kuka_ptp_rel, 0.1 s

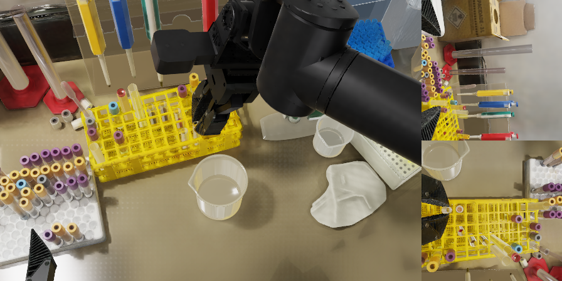R joints -65 -21 70 -71 1 37 70, 536 -38 91, -3 34 -94, 100 8 0, 11. L joints 45 11 9 -149 10 22 -3, 385 234 219, 97 -12 -23, -14 -99 -4, 95. Camera 165 6 833, 41 -7 -91, -16 -99 0

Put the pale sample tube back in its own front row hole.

R: PTP_REL {A1 0.15, A2 0.20, A3 0.05, A4 0.53, A5 0.03, A6 -0.44, A7 -0.21}
R: GRIP(4.8)
